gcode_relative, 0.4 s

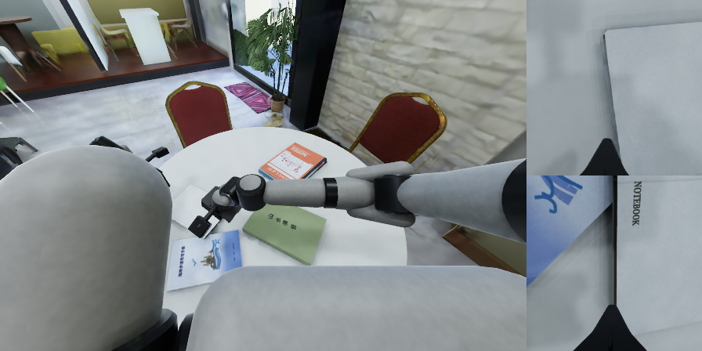R 385 201 71, 14 25 -96, 50 82 28, 0. L 513 421 69, 13 -47 -87, -59 -74 31, 0. Base. Camera 64 60 590, 69 0 -72, 0 -100 0

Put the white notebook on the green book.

T1 G91 G1 X3.7 Y-5.6 Z-36.4 A-1.9 B0.1 C-0.5 S0.0
T2 G91 G1 X-4.3 Y-6.4 Z-30.0 A-0.8 B0.8 C0.1 S0.0
